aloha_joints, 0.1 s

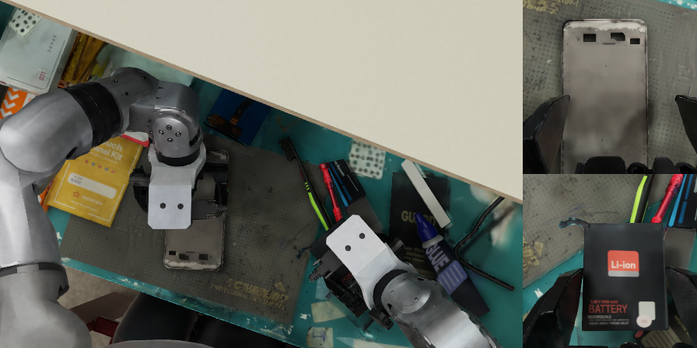R joints -28 -63 41 -36 57 60 3, 194 -97 52, 22 42 -88, 88 -48 -1, 60. L joints -76 47 -103 28 -11 -52 -66, 181 115 32, -50 -13 -86, -27 96 1, 80. Camera 132 -7 891, 14 5 -99, 34 -94 0
[-1.330, 0.828, -1.794, 0.482, -0.191, -0.908, -1.155, 0.98, -0.493, -1.091, 0.707, -0.628, 0.990, 1.047, 0.044, 0.74]

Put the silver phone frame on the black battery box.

[-1.330, 0.789, -1.789, 0.513, -0.230, -0.890, -1.168, 0.99, -0.493, -1.091, 0.707, -0.628, 0.990, 1.047, 0.044, 0.56]
